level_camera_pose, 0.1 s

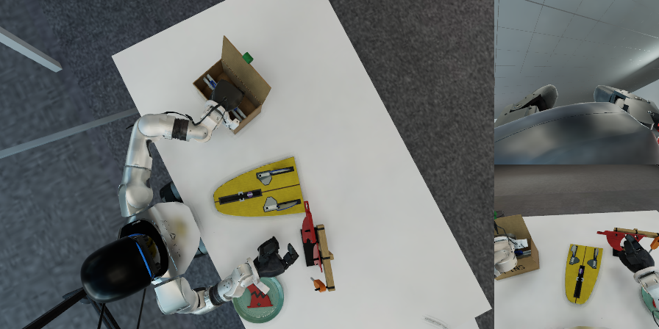R 98 835 -193, 25 -69 68, 96 29 -6, 40, tips -25 57 123, -25 111 123, -53 48 55. L -58 947 245, 1 100 1, 76 -1 66, 11, tips 22 73 119, 27 101 117, 58 47 55. Camera 1049, 0 100 4, 100 0 0
R524709202525431568596529494040t500500500i500500500m500500500 L485737311501600501576499566011t500500500i500500500m500500500

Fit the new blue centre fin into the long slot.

R524709202525431568596529494038 L485735311500600501576500565000
